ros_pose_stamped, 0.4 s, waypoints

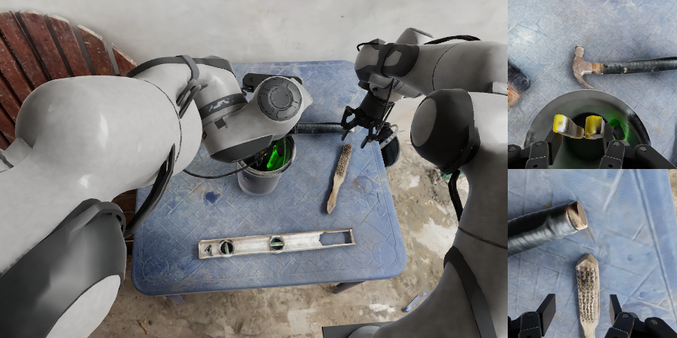R 587 -397 64, -34 27 -90, -43 -90 -11, 60. L 529 -106 241, 39 -4 -92, -13 -99 -1, 47. Camera 78 -11 1005, 42 -7 -91, -7 -100 5
right_pose: {position: {x: 0.5867, y: -0.3975, z: 0.0642}, orientation: {x: -0.954, y: 0.204, z: 0.198, w: 0.099}}
right_gripper: {position: 0.0596}
left_pose: {position: {x: 0.5286, y: -0.1058, z: 0.2411}, orientation: {x: 0.978, y: -0.063, z: 0.197, w: 0.007}}
left_gripper: {position: 0.0472}

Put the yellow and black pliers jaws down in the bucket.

right_pose: {position: {x: 0.5876, y: -0.3961, z: 0.0622}, orientation: {x: -0.954, y: 0.200, z: 0.200, w: 0.098}}
right_gripper: {position: 0.0589}
left_pose: {position: {x: 0.5323, y: -0.1101, z: 0.2071}, orientation: {x: 0.975, y: -0.066, z: 0.212, w: 0.006}}
left_gripper: {position: 0.0072}
